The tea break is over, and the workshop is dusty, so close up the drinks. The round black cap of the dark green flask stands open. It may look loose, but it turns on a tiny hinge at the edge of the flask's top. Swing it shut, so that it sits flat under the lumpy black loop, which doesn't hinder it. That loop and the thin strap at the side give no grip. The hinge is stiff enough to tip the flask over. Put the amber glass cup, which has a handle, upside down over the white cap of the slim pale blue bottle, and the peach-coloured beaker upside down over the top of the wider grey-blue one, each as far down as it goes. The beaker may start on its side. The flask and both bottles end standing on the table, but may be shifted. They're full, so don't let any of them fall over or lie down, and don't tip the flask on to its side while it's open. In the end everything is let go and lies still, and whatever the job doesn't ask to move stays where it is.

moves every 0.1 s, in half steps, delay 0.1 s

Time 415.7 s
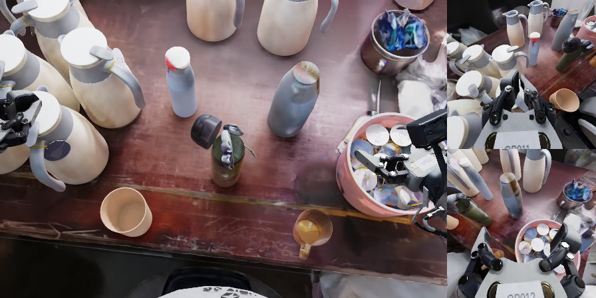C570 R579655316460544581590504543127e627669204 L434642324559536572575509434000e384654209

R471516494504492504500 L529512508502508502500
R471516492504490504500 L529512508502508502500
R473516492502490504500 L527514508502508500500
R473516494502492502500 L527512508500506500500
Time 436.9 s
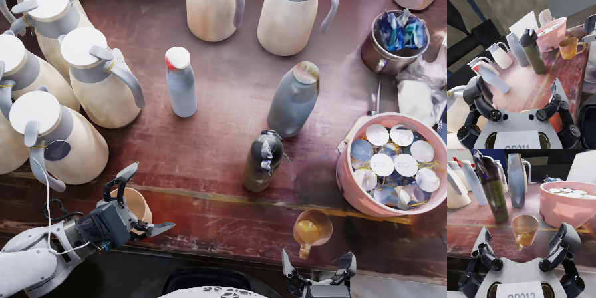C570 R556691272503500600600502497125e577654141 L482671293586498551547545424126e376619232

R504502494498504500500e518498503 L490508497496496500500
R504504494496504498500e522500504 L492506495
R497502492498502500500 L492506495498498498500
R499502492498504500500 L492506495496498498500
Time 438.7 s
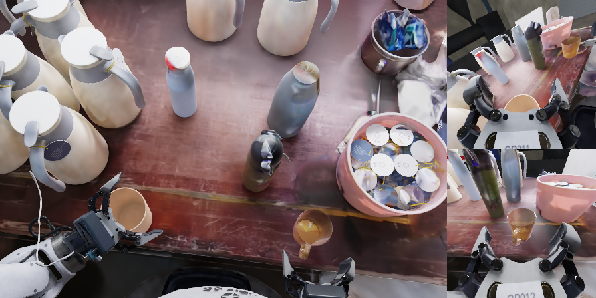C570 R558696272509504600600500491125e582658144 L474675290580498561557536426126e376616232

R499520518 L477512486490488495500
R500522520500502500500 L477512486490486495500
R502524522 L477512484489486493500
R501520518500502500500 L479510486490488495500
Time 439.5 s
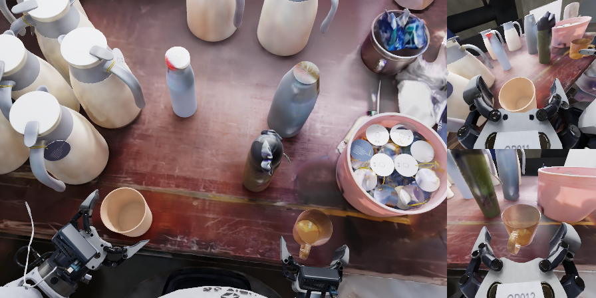C570 R558702279511503599599500489125e581668149 L465679286567500574572521434126e376614232

R503512508 L485510489492490495500
R500510506 L485508491494490494500
R500510506 L487508491494490494500
R500510506500502502500 L489508491494492494500
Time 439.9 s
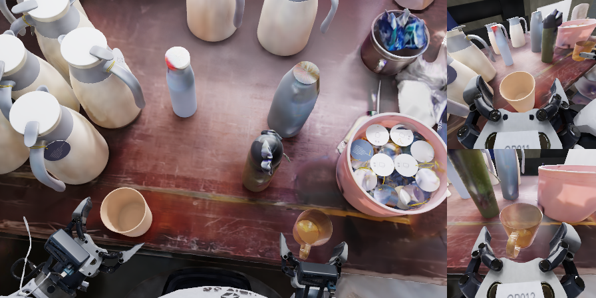C570 R558704281512503599599500488125e580670150 L461681284561502579579514440126e376615231

R500508506 L489506491494492494500
R500506504e505508508 L489506493494494494500
R500506502e508506505 L494504494496496496500
R500506502 L496504496498496498500
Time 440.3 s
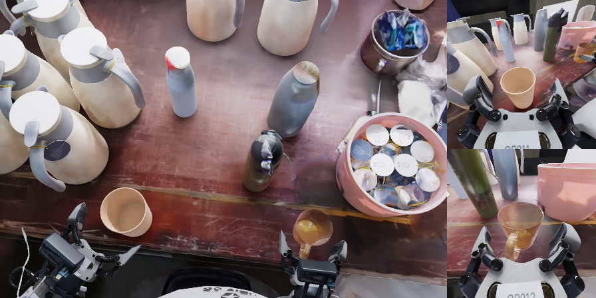C570 R559705282513503599599500487125e579672151 L459682282558502582581509443126e376616231

R500504502 L494504496498496496500
R500504502 L492506497498496496500
R500506502 L492506495496496496500
R500506502 L492506495496496496500
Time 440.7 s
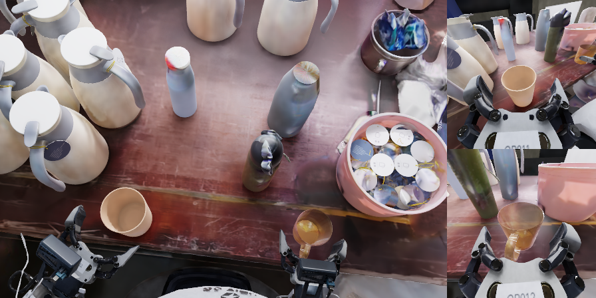C570 R559705282513503599599500487125e580672152 L458682282555502583583507445126e376617231

R500506502 L494506494496496496500
R500506500 L494506494498496496500
R500508500 L494504494498496496500
R500506502 L492506497496496496500
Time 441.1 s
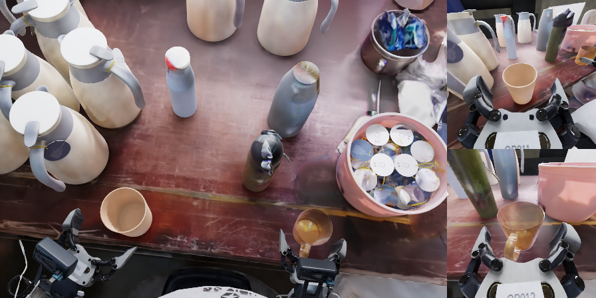C570 R559706283512503599599500487125e580673152 L456683281553503585585503447126e376618230

R500504502 L492506497496496496500
R500506502 L492506495498496496500
R500506502 L496504496
R500504500498502500460
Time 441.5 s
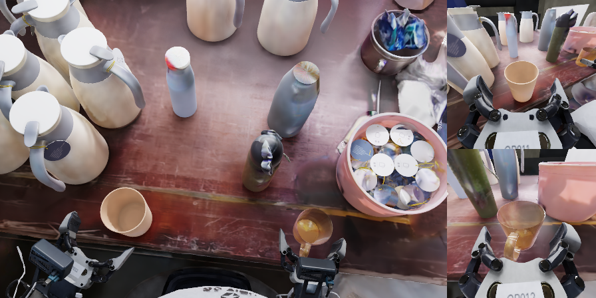C570 R559706283512503599599500488125e580673152 L455684280551503586586500449126e376618230

R500504500498502500460
R500502500500500500460
R500502500500500500460
R500502500500500500460
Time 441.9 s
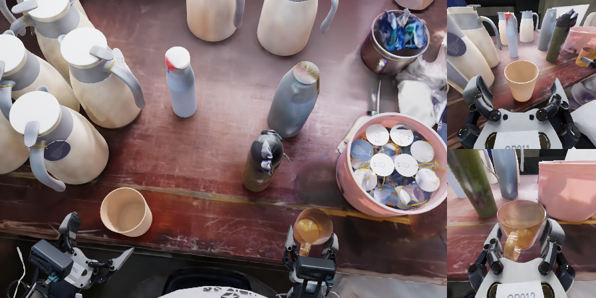C570 R559706283513503599599500487078e579673152 L455684280550503586586500450126e376619230

R500500500500500500460
R500500500500500500460
R500500500500500500460
hold
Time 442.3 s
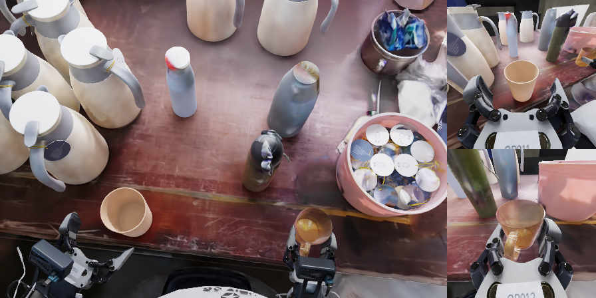C570 R559706283513503599599500487072e581674153 L455684280550503586586500450126e376619230

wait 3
R501476512504492494490
R500450526507486485490
R502422552510482479490
R499412568510480475490
R500402580512482471490
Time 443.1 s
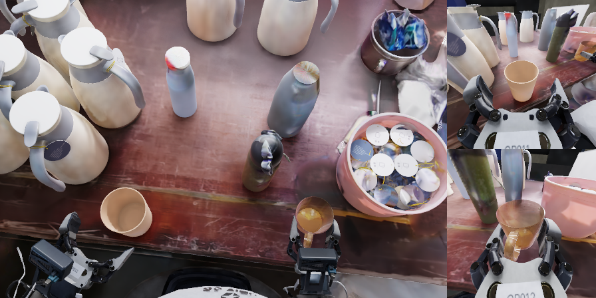C570 R558698290503500600599490497072e586675156 L455684280550503586586500450126e376619230

R499400584514482471490
R495398585516484471490
R492396583516486469490
R484396581514488469490e541546609
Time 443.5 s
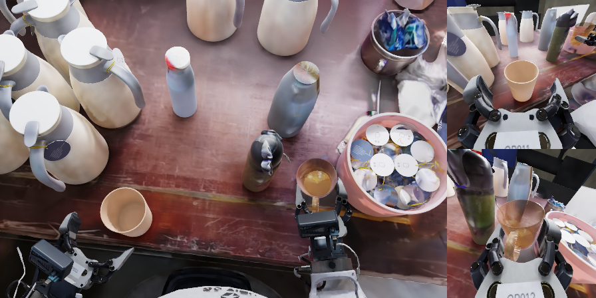C570 R557681306490495599595469508072e595684170 L455684280550503586586500450126e376619230

R482394580516490469490e537540619
R470394577515490467490
R466398575513492465490
R455400570513496465490
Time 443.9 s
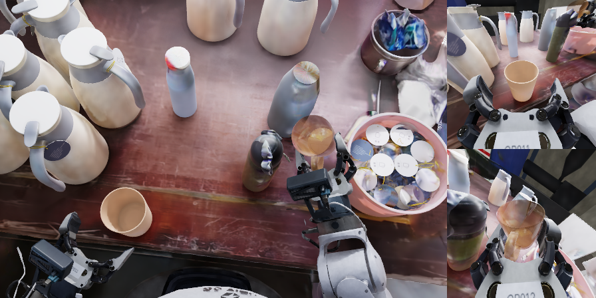C570 R553663322481491598584448512072e600692193 L455684280550503586586500450126e376619230

R449402566515498463490
R432410559513498463490
R426420554511500463490
R425438542510500469490
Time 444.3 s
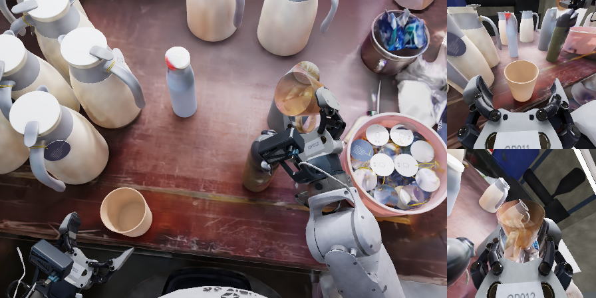C570 R542646335478490597567426508072e598694219 L455684280550503586586500450126e376619230

R430454534508502473490e471480597
R448472522505502482490e479482566
R443478520503502482490
R438484523502504480490
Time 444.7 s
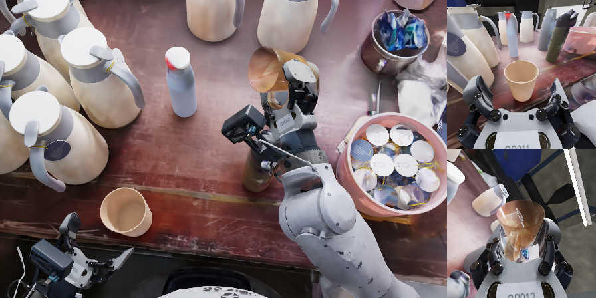C570 R530638342479491597552414503072e591691238 L455684280550503586586500450126e376619230

R443484518503502484490
R443490520503502482490
R438494525502504480490
R443498520501502484490
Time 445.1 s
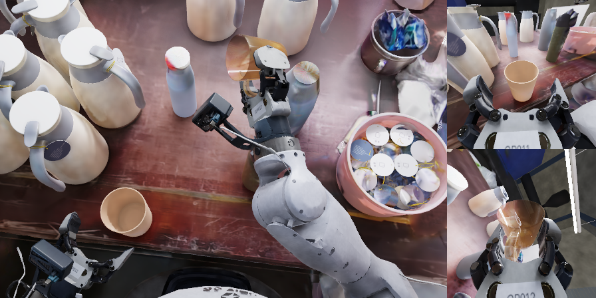C570 R518637346480492598540408500072e583688248 L455684280550503586586500450126e376619230

R443500520501502484490
R440504527501506482490
R443504520501504484490
R444508522501502484490e469474535
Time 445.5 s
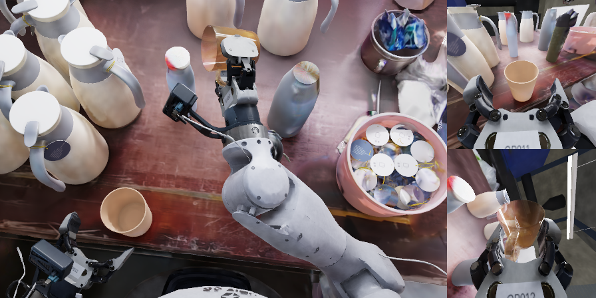C570 R508637350482494598530405499072e576685255 L455684280550503586586500450126e376619230

R440510529501504482490
R450508524501504486490
R454510522501502488490
R458512523501502488490
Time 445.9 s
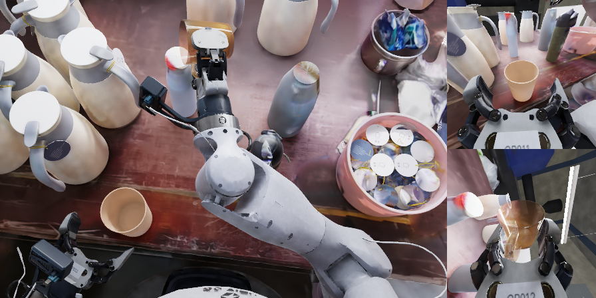C570 R498639355484495599520402499072e569680260 L455684280550503586586500450126e376619230

R458510521501502488490
R465506517501502492490
R473506512502502494490
R479506512500502494490
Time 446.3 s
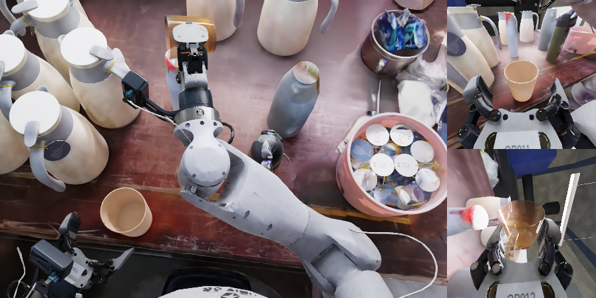C570 R490642359485496599513401498072e563677263 L455684280550503586586500450126e376619230

R483504509
R485500507500500496490
R486502505
R486502505502500496490
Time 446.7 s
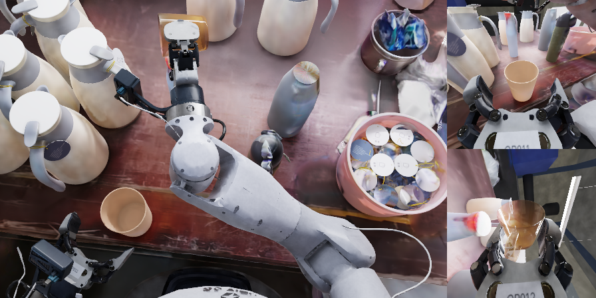C570 R488642361486497599510401499072e560675264 L455684280550503586586500450126e376619230

R486502505
R486500505502500496490
R492498503
R496498500506502453490
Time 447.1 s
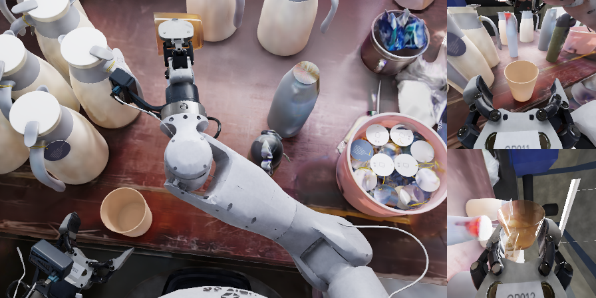C570 R486643362486497599508400498072e560673266 L455684280550503586586500450126e376619230

R498498500513502407490
R502494502517504388490e548420552
R502492502519502388490
R500490500521502388490
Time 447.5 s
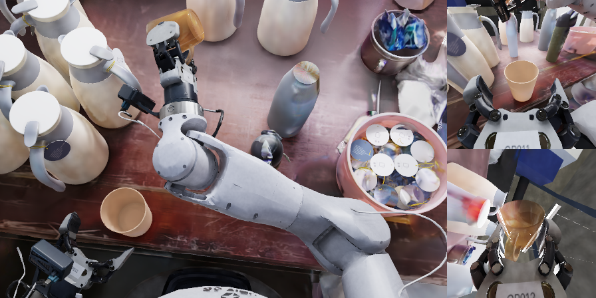C570 R485644362486498599440421490072e565658273 L455684280550503586586500450126e376619230

R500492500519502386490
R498492500519502386490e495252537
R506476504527502382490
R508472503522502424490
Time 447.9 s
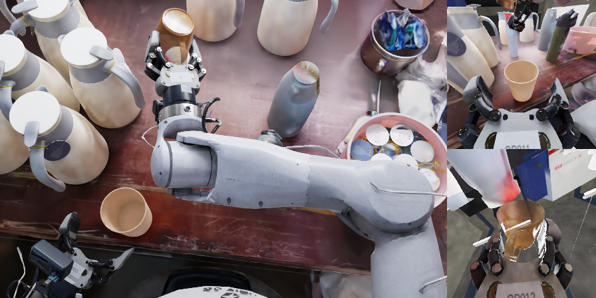C570 R483646361485501599402485485072e567630280 L455684280550503586586500450126e376619230

R513472507514502469490
R504494502504500494490e494482494
hold
hold
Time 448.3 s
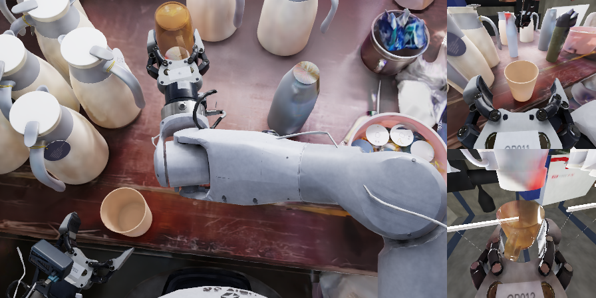C570 R485643362486497599401500486072e563613278 L455684280550503586586500450126e376619230

hold
R496500498
hold
hold
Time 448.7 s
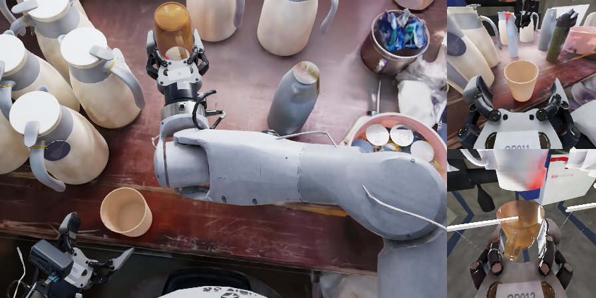C570 R485643362486497599401500486072e562613278 L455684280550503586586500450126e376619230

hold
hold
R500526500496506502490
R500550502494510502490
R500574500492508503490
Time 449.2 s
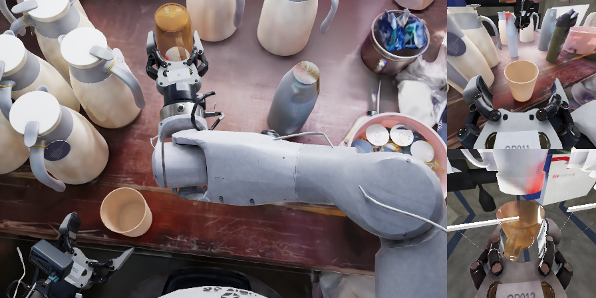C570 R485645362488497599401499488072e561615278 L455684280550503586586500450126e376619230

R502576502e470526500
R502558502e470504496
R500544500
R502540502
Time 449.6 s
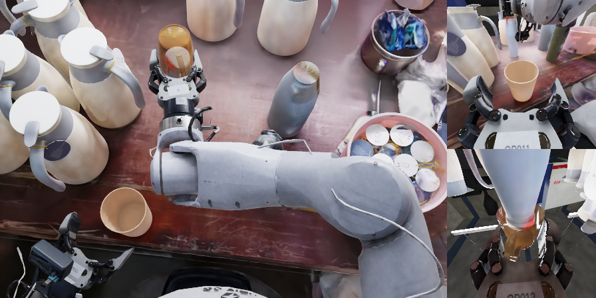C570 R485658362490500600400497490072e556620279 L455684280550503586586500450126e376619230

R502550502
R500538500e480508498
R502528500e480500496
R500520502
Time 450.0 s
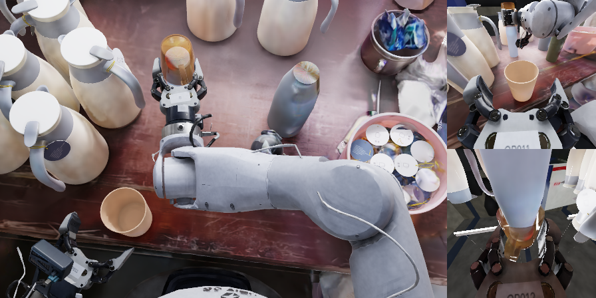C570 R485666362491500600400497491072e553623279 L455684280550503586586500450126e376619230

R504518504
R502518500
R500516500
R500516500
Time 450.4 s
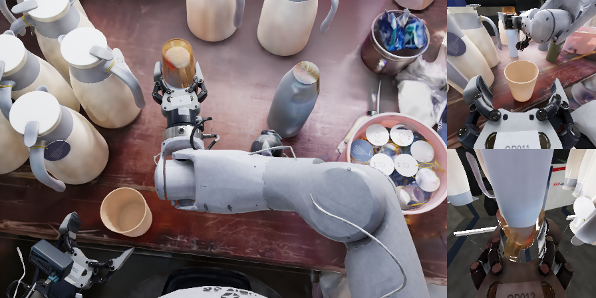C570 R485669362491500600400498491072e551624278 L455684280550503586586500450126e376619230

R500514500
R500514500e490502497
R500510500e490498499
hold
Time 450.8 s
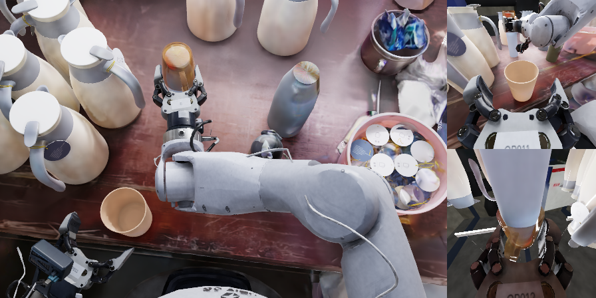C570 R485672362491500600400498491072e550625278 L455684280550503586586500450126e376619230

hold
hold
hold
R502500502500500500533 L504510506
R502500500500500500533 L507518511
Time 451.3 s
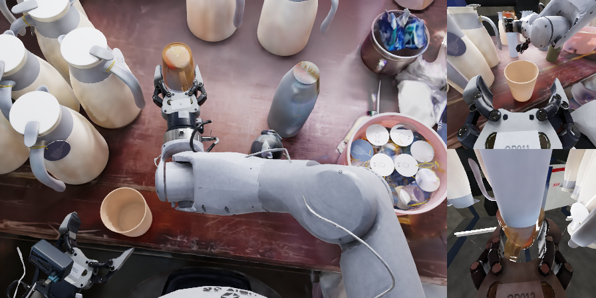C570 R485672362491500600400498491075e550625278 L455685280550504586586500450126e376620230

R500500500500500500528 L509520517
R500500500500500500509 L510520519
L507514513
R501494490 L505508510
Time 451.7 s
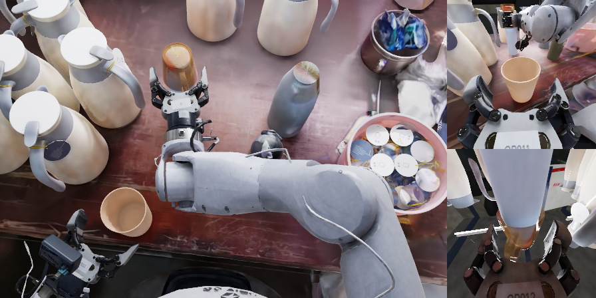C570 R485672362491500600400498491103e550625278 L457689283550504586586499450126e376624228

R502488480498502500500 L505508510
R502484476 L505508510
R500480476 L505508510
R502482476 L505508510
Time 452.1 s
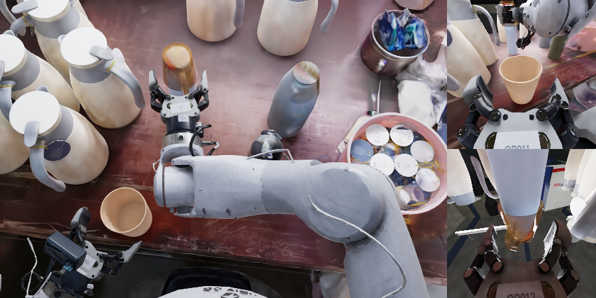C570 R485669358492501600400498492103e551622278 L458692284550504586586499450126e376628227

R502482476498500500500e500468496 L505508510
R502482474e496464494 L505510510
R498476474 L505510510
R504482476494504498500 L505508510
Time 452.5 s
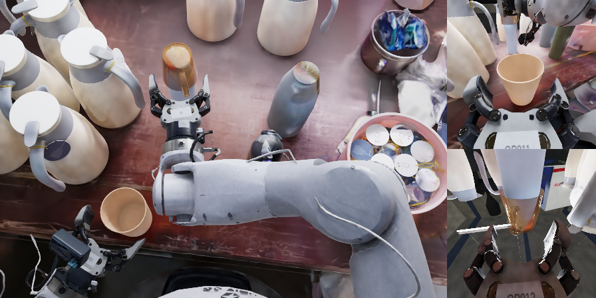C570 R486666353492501600400498492103e552617278 L459694286550504586586499450126e376631227

R512484479488508499500 L505508512
R512478479486508499500e489442483 L505510512
R512478479486508499500e482432477 L505510512
R507472481492506497500 L505508510
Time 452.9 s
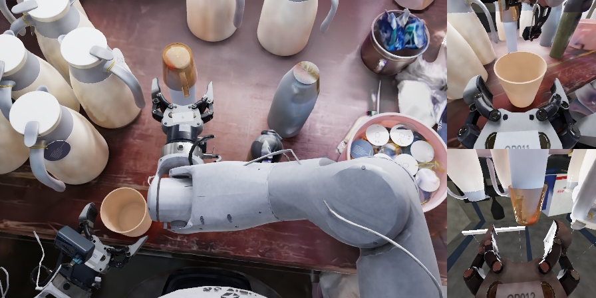C570 R489663349499512599400498499103e552610276 L460696288550504586586499450126e376633226

R511480483492504499500 L505506508
R515482483492504499500e492450477 L504504506
R519480484494504498500e488440471 L502504506
R517474485496504498500 L502502506
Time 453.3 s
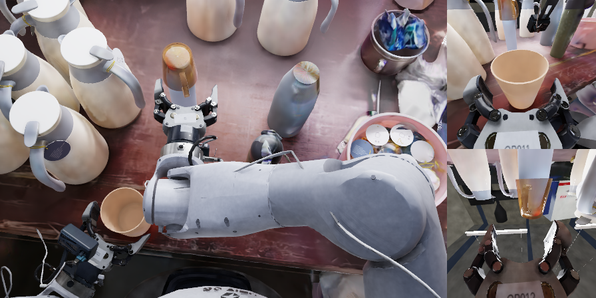C570 R492660345503518598400499503103e551601272 L460698289550504586586499450126e377635226

R519478484494504498500 L502502506
R517480485492504499500e496452470 L502502506
R519482484492504499500e489448465 L502504506
R517476487496502498500 L502504506
